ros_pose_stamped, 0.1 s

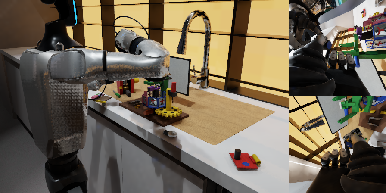R 317 49 223, 68 12 -73, -16 -94 -30, 27, tips -6 -76 142, -5 -118 143, 3 -82 91, 19 -84 92, 32 -91 85. L 316 49 194, -33 -88 35, 93 -26 25, 20, tips -2 86 137, -1 120 139, 6 89 85, 19 95 84, 32 100 78. Camera -221 -670 378, 60 73 -33, 77 -64 0
right_pose: {position: {x: 0.3173, y: 0.0486, z: 0.2235}, orientation: {x: -0.920, y: 0.131, z: -0.351, w: 0.114}}
right_gripper: {position: 0.0273}
right_thumb: {thumb_x: -0.0060, thumb_y: -0.0755, thumb_z: 0.1417}
right_index: {index_x: -0.0052, index_y: -0.1180, index_z: 0.1434}
right_middle: {middle_x: 0.0034, middle_y: -0.0822, middle_z: 0.0910}
right_ring: {ring_x: 0.0187, ring_y: -0.0841, ring_z: 0.0919}
right_little: {little_x: 0.0320, little_y: -0.0910, little_z: 0.0845}
left_pose: {position: {x: 0.3160, y: 0.0486, z: 0.1945}, orientation: {x: 0.509, y: 0.257, z: -0.607, w: 0.554}}
left_gripper: {position: 0.0196}
left_thumb: {thumb_x: -0.0021, thumb_y: 0.0856, thumb_z: 0.1367}
left_index: {index_x: -0.0013, index_y: 0.1204, index_z: 0.1389}
left_middle: {middle_x: 0.0058, middle_y: 0.0887, middle_z: 0.0852}
left_ring: {ring_x: 0.0189, ring_y: 0.0952, ring_z: 0.0845}
left_little: {little_x: 0.0323, little_y: 0.1000, little_z: 0.0783}

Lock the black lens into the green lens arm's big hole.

right_gripper: {position: 0.0000}
left_gripper: {position: 0.0347}
left_thumb: {thumb_x: -0.0021, thumb_y: 0.0854, thumb_z: 0.1367}
left_index: {index_x: -0.0013, index_y: 0.1203, index_z: 0.1388}
left_middle: {middle_x: 0.0059, middle_y: 0.0887, middle_z: 0.0852}
left_ring: {ring_x: 0.0189, ring_y: 0.0952, ring_z: 0.0844}
